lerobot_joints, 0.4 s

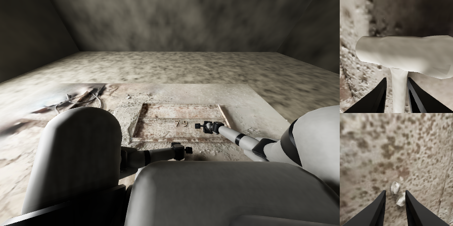R joints -18 29 -36 -68 -40 19 -37, 551 -250 27, 36 0 -93, 93 -9 35, 27. L joints -13 24 -74 -96 -35 65 -34, 347 20 23, 20 1 -98, -98 1 -20, 29. Torso joints 10. Base. Camera 65 59 743, 69 1 -72, 1 -100 0
{"right_j1.pos": -17.7, "right_j2.pos": 28.9, "right_j3.pos": -36.3, "right_j4.pos": -67.9, "right_j5.pos": -40.0, "right_j6.pos": 18.7, "right_j7.pos": -37.1, "right_grip.pos": 30, "left_j1.pos": -13.4, "left_j2.pos": 23.7, "left_j3.pos": -74.3, "left_j4.pos": -96.0, "left_j5.pos": -35.0, "left_j6.pos": 65.1, "left_j7.pos": -33.9, "left_grip.pos": 32, "t1.pos": 10.5, "forward.pos": 0.0, "left.pos": 0.0, "turn_left.pos": 0.0}

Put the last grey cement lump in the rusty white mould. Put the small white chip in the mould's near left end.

{"right_j1.pos": -17.7, "right_j2.pos": 29.5, "right_j3.pos": -36.6, "right_j4.pos": -69.6, "right_j5.pos": -39.5, "right_j6.pos": 19.7, "right_j7.pos": -37.2, "right_grip.pos": 31, "left_j1.pos": -13.8, "left_j2.pos": 24.6, "left_j3.pos": -74.5, "left_j4.pos": -96.8, "left_j5.pos": -35.0, "left_j6.pos": 66.1, "left_j7.pos": -34.4, "left_grip.pos": 34, "t1.pos": 10.5, "forward.pos": 0.0, "left.pos": 0.0, "turn_left.pos": 0.0}
